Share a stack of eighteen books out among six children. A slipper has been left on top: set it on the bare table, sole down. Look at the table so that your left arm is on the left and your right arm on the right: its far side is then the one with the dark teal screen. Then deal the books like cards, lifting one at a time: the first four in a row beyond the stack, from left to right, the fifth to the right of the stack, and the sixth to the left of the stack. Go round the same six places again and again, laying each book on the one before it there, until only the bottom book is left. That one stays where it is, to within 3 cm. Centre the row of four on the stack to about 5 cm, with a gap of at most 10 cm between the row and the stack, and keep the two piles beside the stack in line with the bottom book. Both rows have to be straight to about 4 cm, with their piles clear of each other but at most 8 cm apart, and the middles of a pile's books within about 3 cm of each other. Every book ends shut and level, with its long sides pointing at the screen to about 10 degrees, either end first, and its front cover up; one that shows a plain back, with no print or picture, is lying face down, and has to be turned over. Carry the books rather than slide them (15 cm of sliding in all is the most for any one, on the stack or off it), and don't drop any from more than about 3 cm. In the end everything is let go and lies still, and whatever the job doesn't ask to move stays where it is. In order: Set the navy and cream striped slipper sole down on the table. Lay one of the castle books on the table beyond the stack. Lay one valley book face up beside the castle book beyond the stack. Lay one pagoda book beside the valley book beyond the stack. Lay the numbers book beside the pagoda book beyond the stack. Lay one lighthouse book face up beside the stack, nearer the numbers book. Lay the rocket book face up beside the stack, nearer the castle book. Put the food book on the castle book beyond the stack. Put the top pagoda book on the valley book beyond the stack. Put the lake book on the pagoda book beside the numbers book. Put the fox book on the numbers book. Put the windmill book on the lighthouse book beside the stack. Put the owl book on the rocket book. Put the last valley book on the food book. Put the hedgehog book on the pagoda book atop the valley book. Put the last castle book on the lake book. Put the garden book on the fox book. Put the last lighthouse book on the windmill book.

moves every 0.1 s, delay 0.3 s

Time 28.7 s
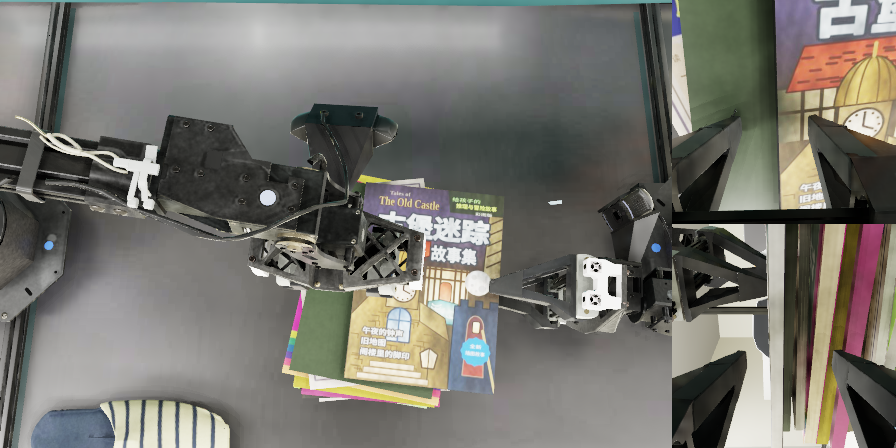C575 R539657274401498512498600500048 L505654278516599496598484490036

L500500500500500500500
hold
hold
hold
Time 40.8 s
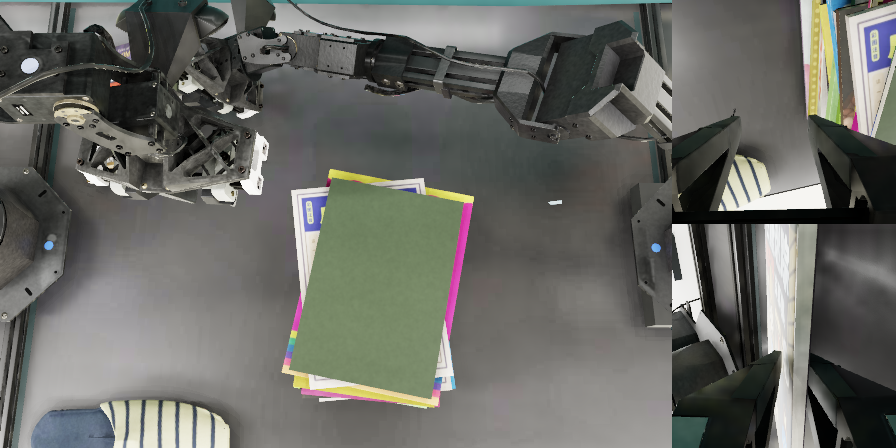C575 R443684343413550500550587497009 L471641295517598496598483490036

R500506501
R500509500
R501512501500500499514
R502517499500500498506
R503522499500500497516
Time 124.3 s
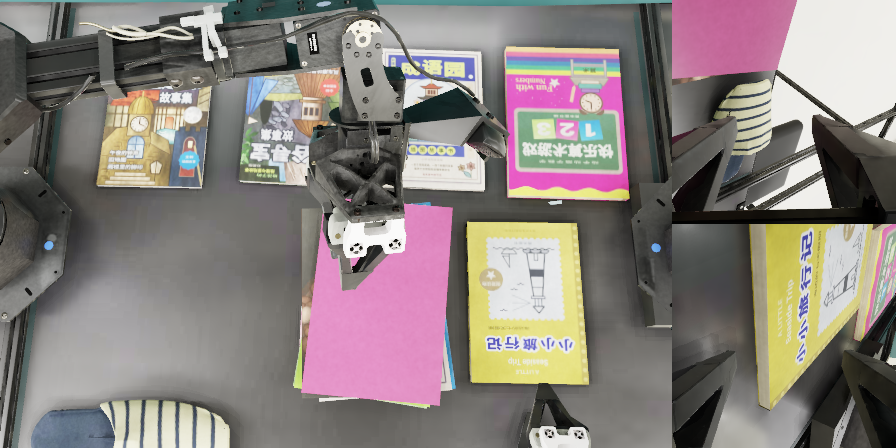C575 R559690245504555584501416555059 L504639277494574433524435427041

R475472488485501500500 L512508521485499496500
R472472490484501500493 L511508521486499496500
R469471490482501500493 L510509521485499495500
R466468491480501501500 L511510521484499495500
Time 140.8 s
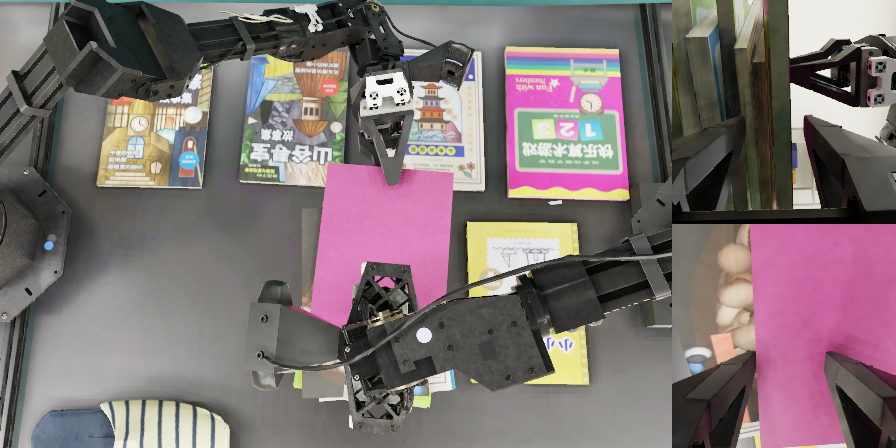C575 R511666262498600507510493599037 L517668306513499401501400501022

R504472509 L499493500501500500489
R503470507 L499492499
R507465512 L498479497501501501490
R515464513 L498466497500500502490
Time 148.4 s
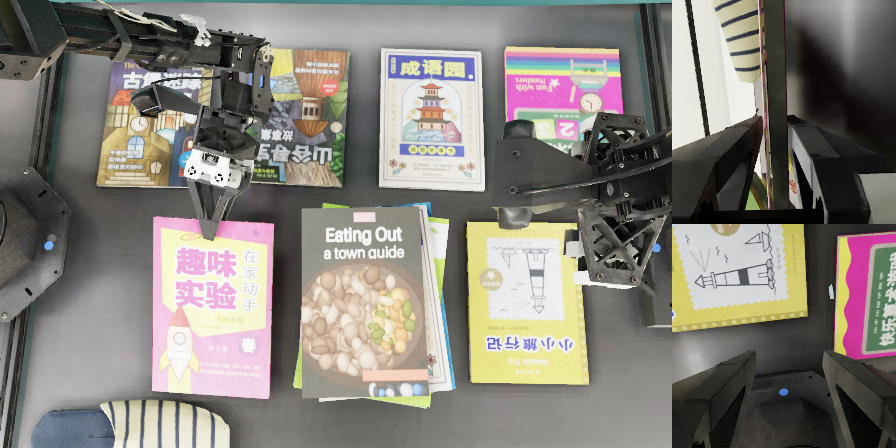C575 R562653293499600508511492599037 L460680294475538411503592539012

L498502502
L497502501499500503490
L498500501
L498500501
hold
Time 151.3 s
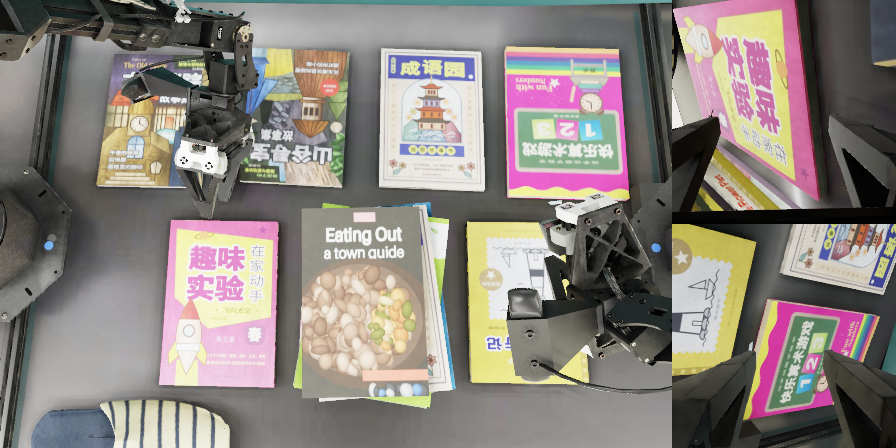C575 R556660287476581553476442578037 L459690307483560422513580559060

R494507497513491506500 L510480488512516490500
R494506498513491506500 L511481487513517489494
R495505497513491506500 L511481487512518488494
R495505497513491506500 L513481487511518487495
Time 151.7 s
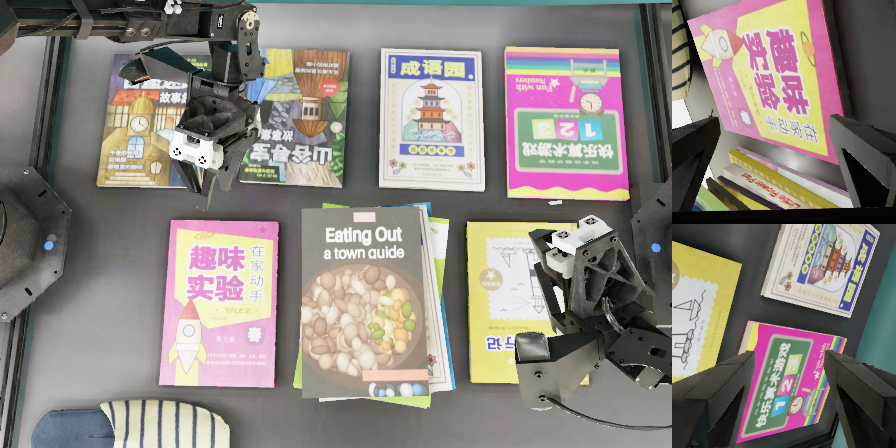C575 R554663285465571561473430566039 L461681307478567429525574563060

R495505497513491507500 L513482486511518487500
R495504498513492507500 L514482486511518486500
R495503498513492508500 L514483485511518486500
R496502498513492508500 L515484486510518486495
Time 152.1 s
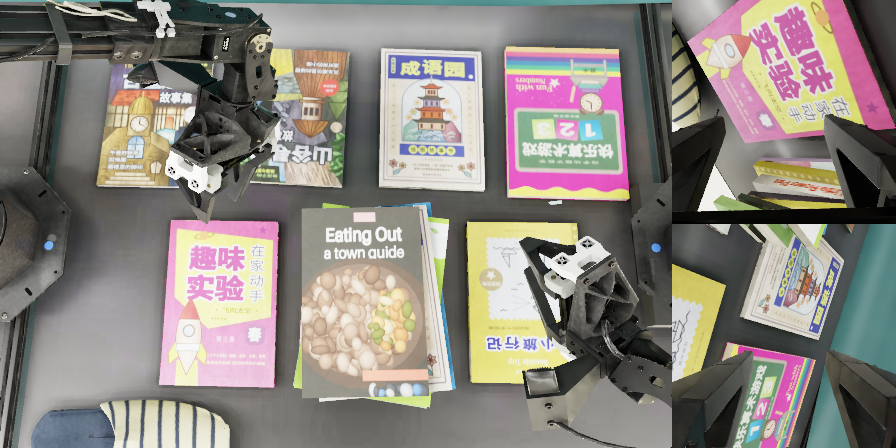C575 R552665284454560566471420552040 L464675302473578443546562564054

R496501498513492508500 L517484486510518485495
R496501498512491508500 L517486486510518485495
R496501497512491509500 L518487485510518485500
R496500496511491509500 L519488485510518485500
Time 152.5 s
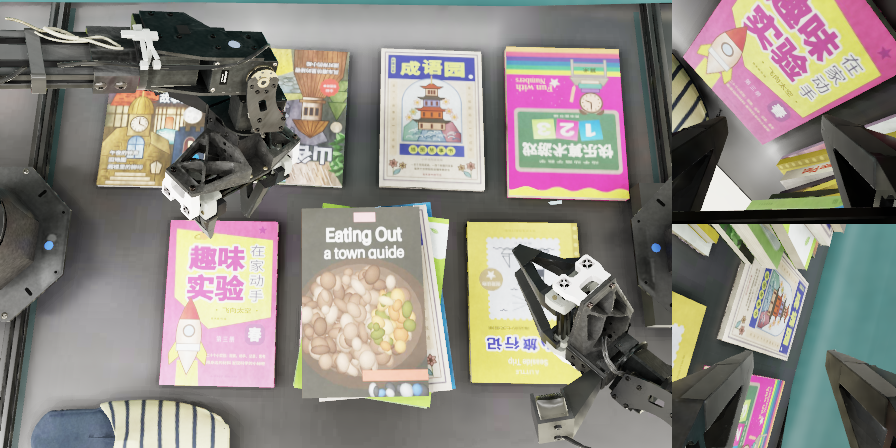C575 R550667283444546569474411538040 L468670296474587457566548558051

R497499497511491509500 L520489485510518484500
R497499496511490509500 L522489484510517484500
R497499495511490510500 L522490484510517484500
R497499494510489510505 L523489483510518483494
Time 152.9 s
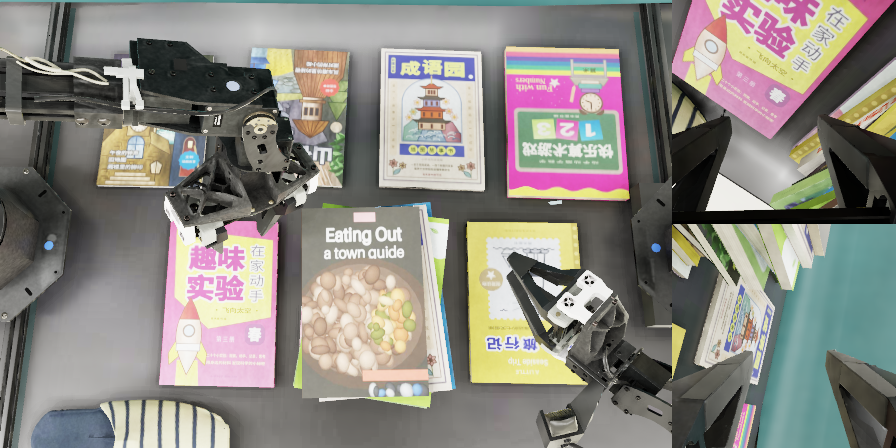C575 R549668282433531567480405524040 L473667290479594471582532547047

R497498493509489510505 L523490482510518483494
R496498495508490509500 L524489481509518483494
R495499496507491508500 L524489480509517483500
R497498499505494505500 L518490487506512487500
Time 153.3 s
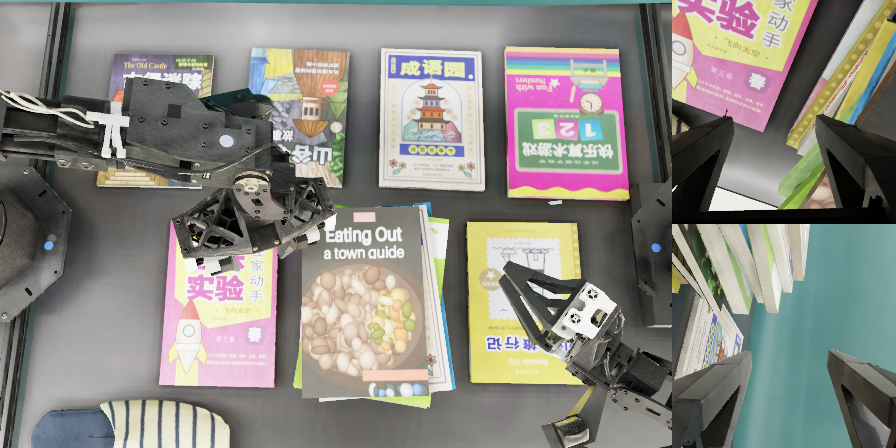C575 R547668280423516562488401511043 L479666284490598485593515532044

R497499503503496504500 L517491488505511488500
R496500503503496504500 L517492490505510488500
R495500505503497504500 L517493489505511488500
R497499505502498503500 L513493491503508491500
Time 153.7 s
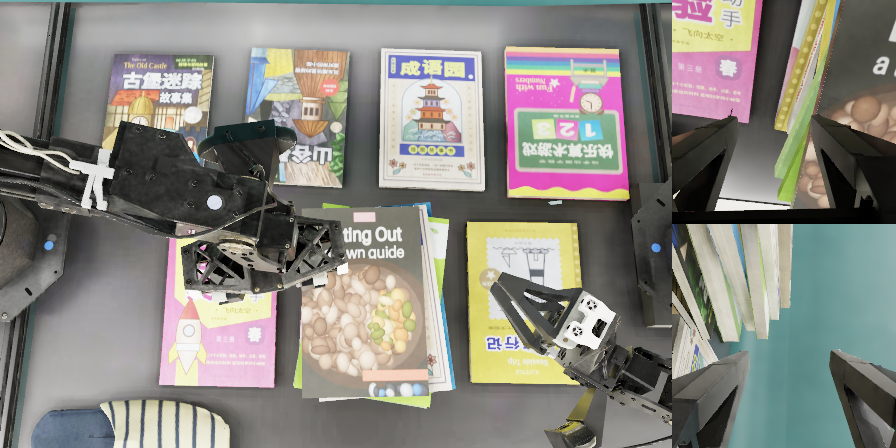C575 R545669277416507554495400504045 L484665278500600493598501518039

R497499505 L509497494502506493500
R498499506 L509499497502505494500
R497499507501499502500 L508502498502505495500
R497500506 L505505497502505496500
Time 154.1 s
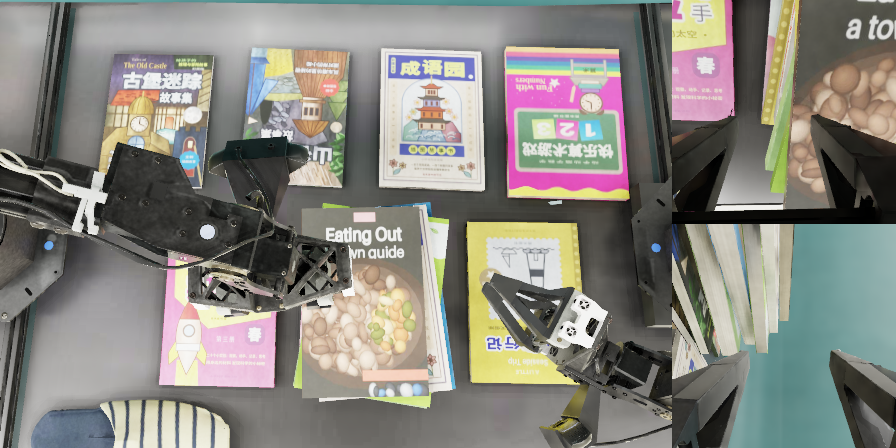C575 R543670277414504552497400502045 L487664275508600497599493510039

R497499506 L504507497502505496500
R497499506 L504509497502504497500
R499498505 L504506498502504497500
R501498505 L503504499502503498500
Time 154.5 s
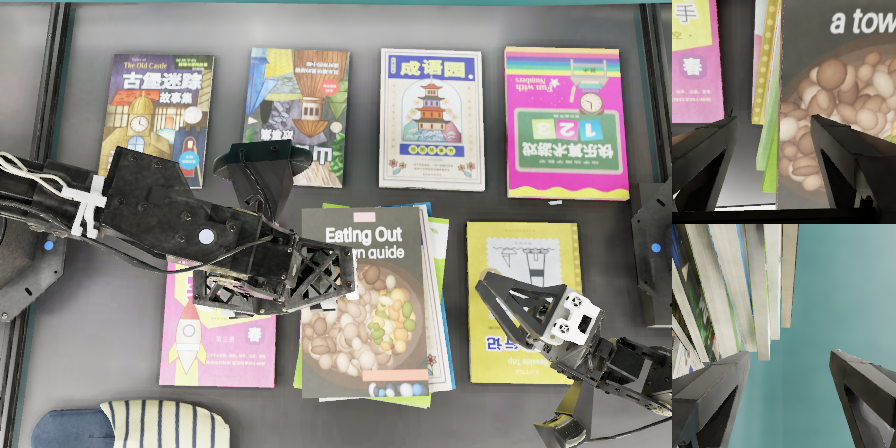C575 R541670278414503550498400501045 L489665274512599497599489508039

R501498503 L502504499502503499500
R501498503 L502503500502503499500
R502497504 L502502499501503498500
R502498504 L502502499501503498500
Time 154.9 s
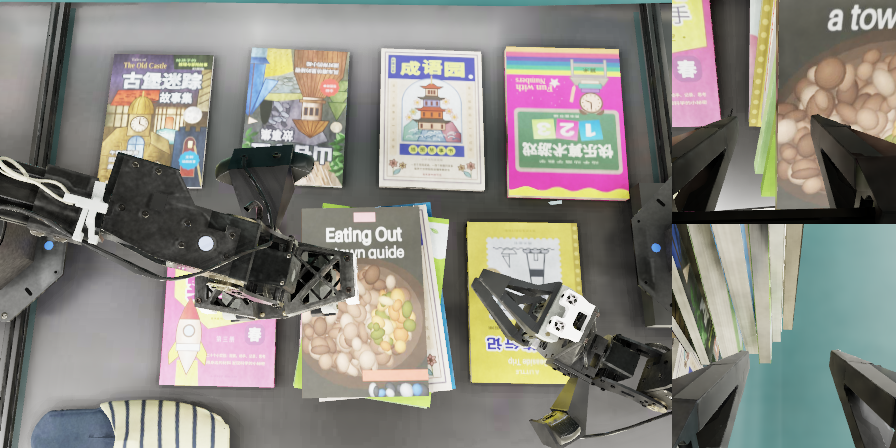C575 R541671279414503550497400501045 L489666274513599498599487506039

R502498503 L501502499
R501498503
hold
hold
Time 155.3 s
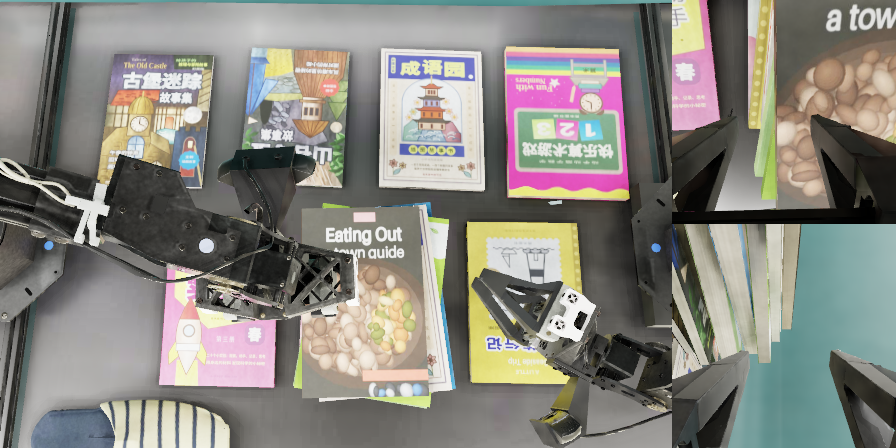C575 R541670279414502550498400501045 L490667274514599498599486505039

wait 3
L501503501
L501506500
L501507500
L500507501
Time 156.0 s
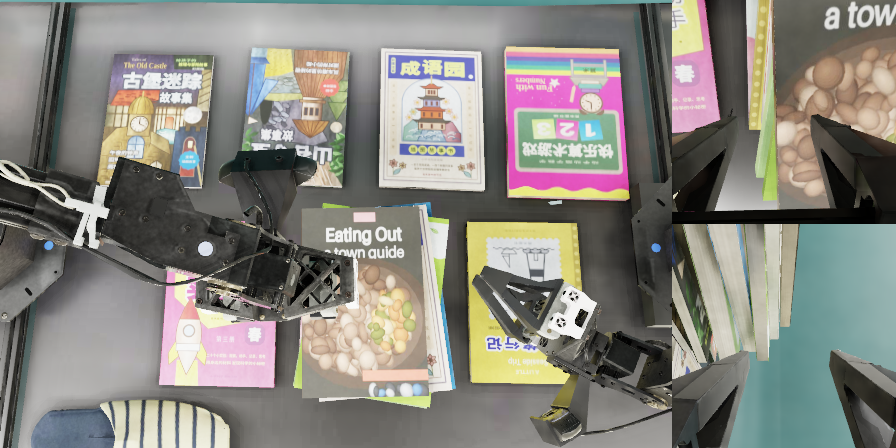C575 R541670280414502551498400501045 L490667273514599498599486504039

L500507501
L501506501
L501506500
L500506500
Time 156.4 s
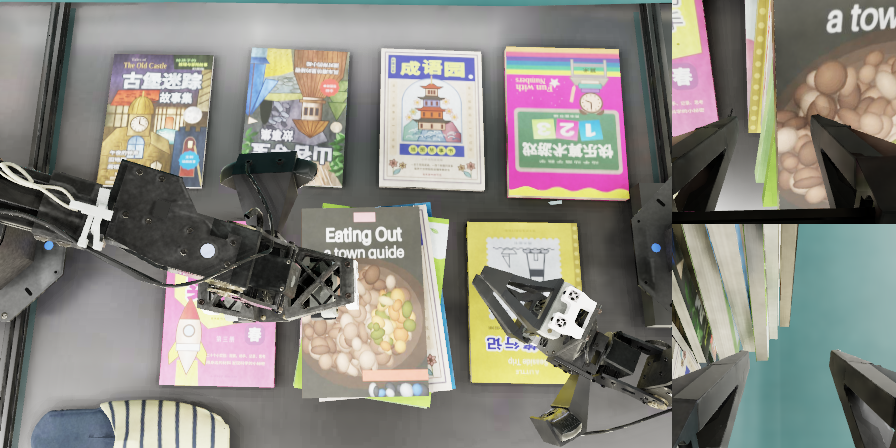C575 R541670280414502551499400501045 L490669273514599498599486503039

L500505501
L500505501
L500500500
L500500500500500500500
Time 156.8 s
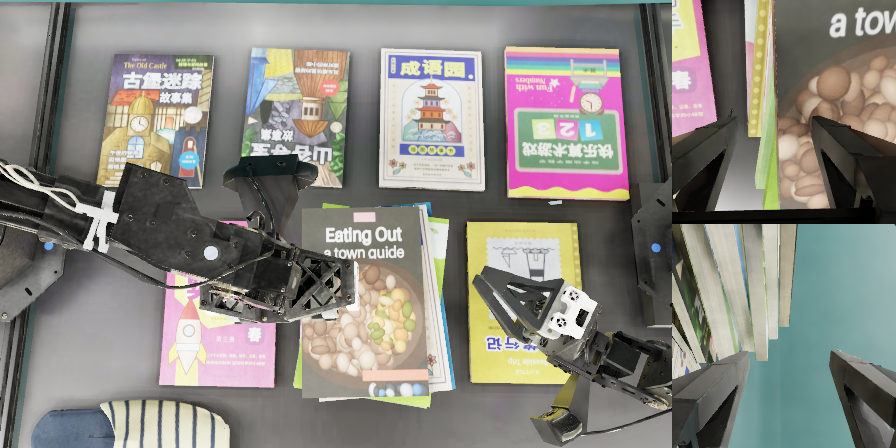C575 R541670280414501551499400501045 L490670273515599498599485503039

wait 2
L507500500
L514500500
L519500500
L521499501
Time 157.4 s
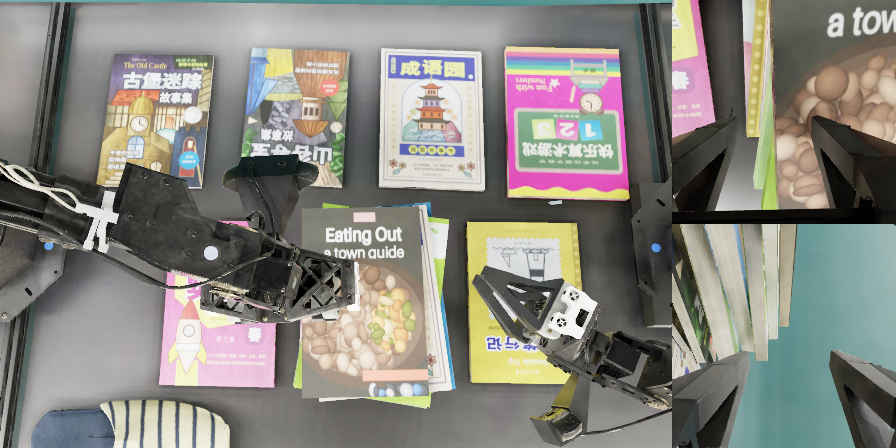C575 R541670280414501551499400501045 L490670273515599498599485503039

L527498503
L531499504
L535498504
L534498505
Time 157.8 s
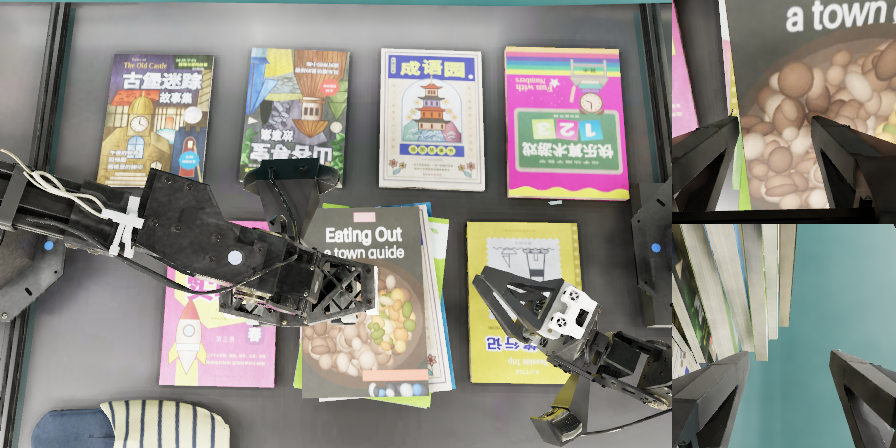C575 R541670280414501551499400501045 L496670272515599498599485502039

L524498504
L521498505
L521497505
L521498505
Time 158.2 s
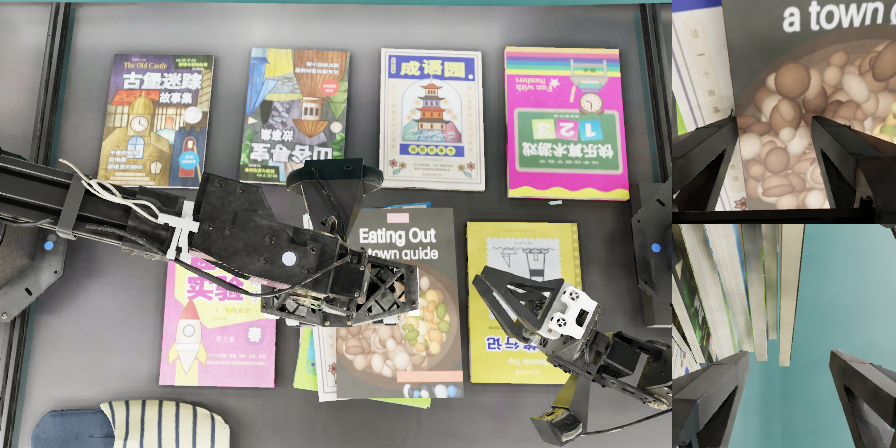C575 R541670280414501551499400501045 L506670272514599498599486502039

L516498505
L513498505
L513497505
L513497504
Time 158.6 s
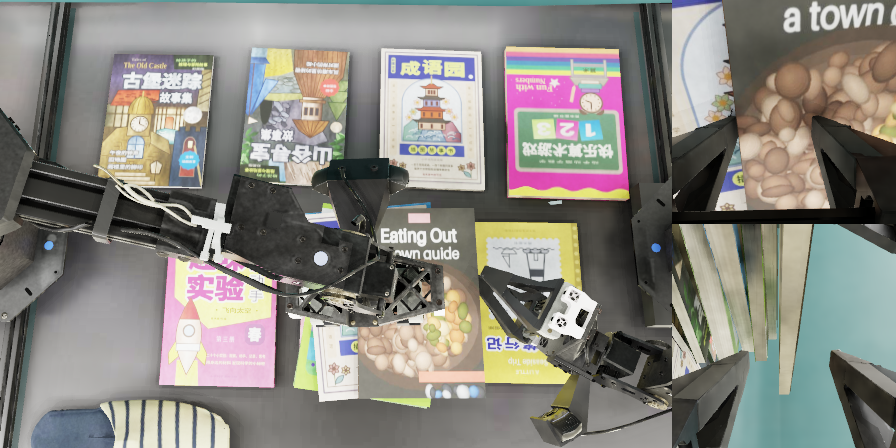C575 R541670280414501551499400501045 L511670272514599498599486502039

L513498505
L513497506
L513497506
L510497506
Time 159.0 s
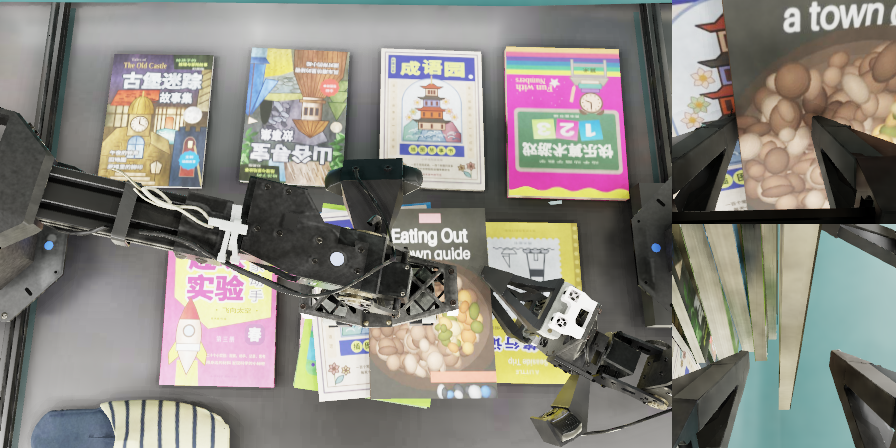C575 R541670280414501551499400501045 L514670272514599498599486502039

L507496505
L505497505
L505496506
L504498505
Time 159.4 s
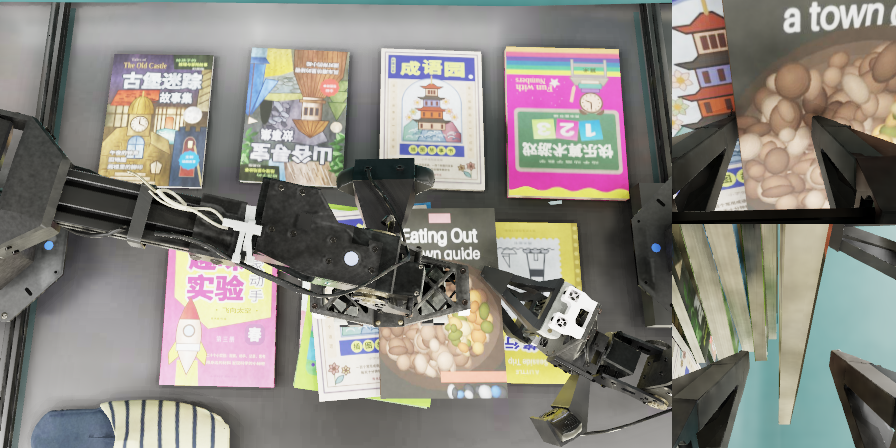C575 R541670280414501551499400501045 L517671272514599498599486502039

L505497505
L504497504
L503497504
L502497503
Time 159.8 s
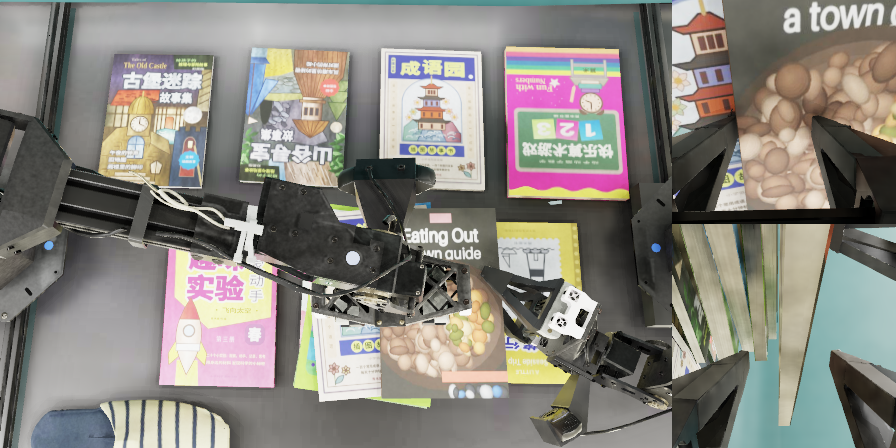C575 R541670280414501551499400501045 L517671273514599498599486502039

L501498502
hold
L500498498
hold
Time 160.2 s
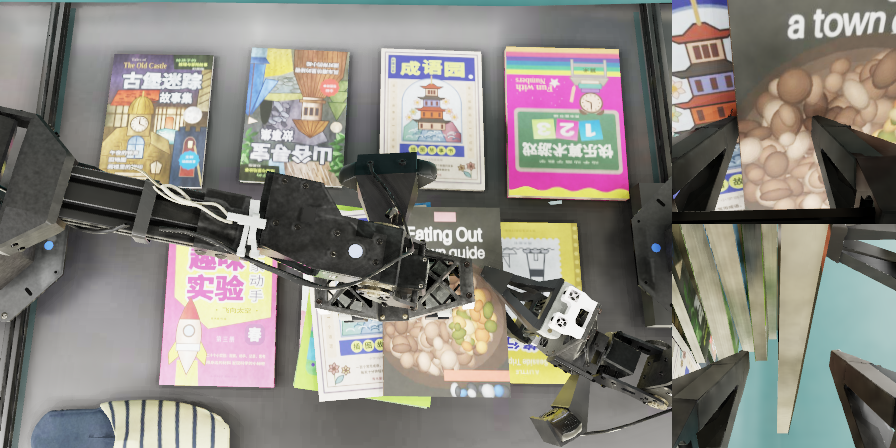C575 R541670280414501551499400501045 L518670274514599498599486503039

L500498498
L500499498
L500499498
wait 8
R500499500500499500460
R500499499500499500460
R500498499500500501469
R500498499500500500489
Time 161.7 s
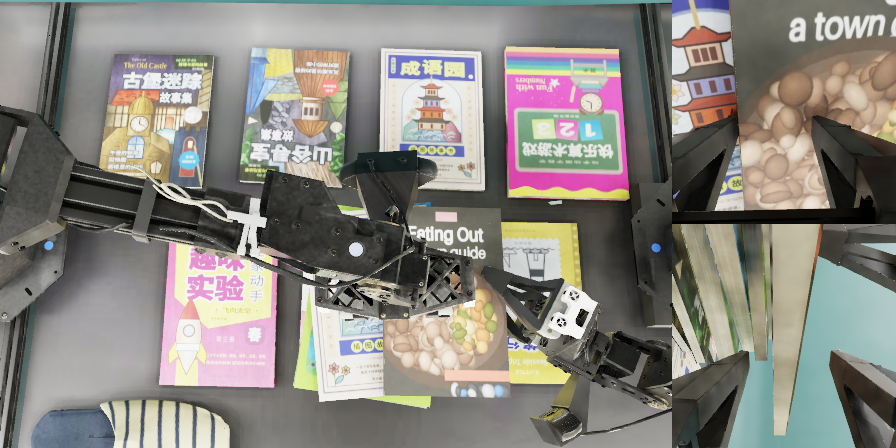C575 R541670280414501551499400501038 L518670274515599498599485504039

R500496500501500500492 L493485499
R500493500501500501492 L487472500
R501493500500500500492 L485468499
R500484501 L478471498
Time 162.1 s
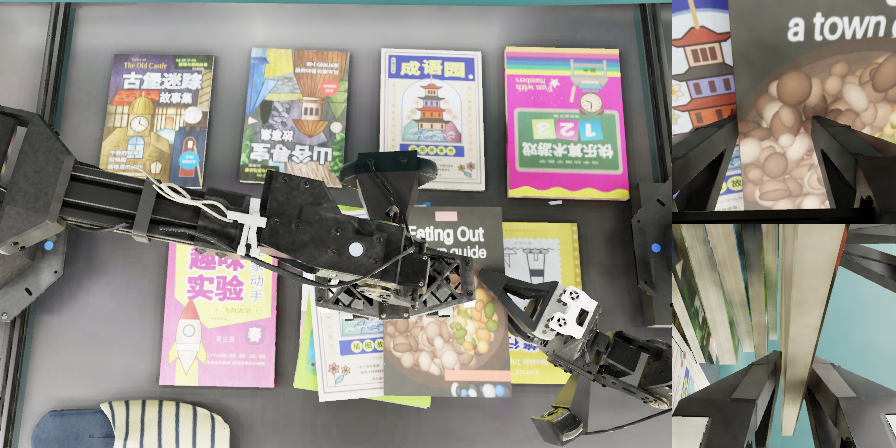C575 R541670280414502550498400501009 L518670274515599498599485504039

R499476501 L470475499
R495475510500503500492 L474483498
R490477520501507498492 L480492499
R487480530502510496492 L485498501
